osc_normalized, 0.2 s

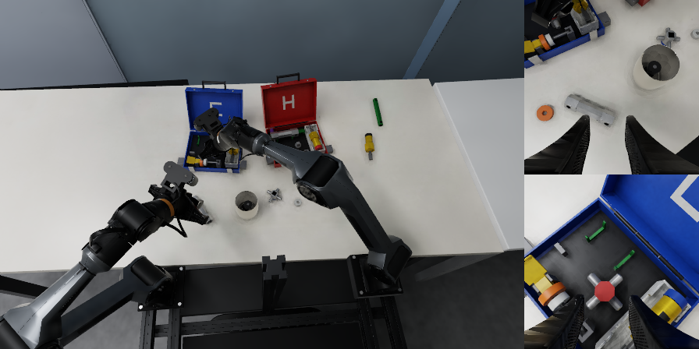R 406 138 77, 39 31 -87, 63 -77 0, 39. L 175 182 175, 44 -35 -83, -57 -82 4, 30. Camera -153 26 922, 47 -3 -88, -5 -100 0

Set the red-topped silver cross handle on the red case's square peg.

[0.003, 0.003, -0.011, 0.000, 0.000, 0.000, 0.23, 0.000, 0.000, 0.000, 0.000, 0.000, 0.000, 0.40]
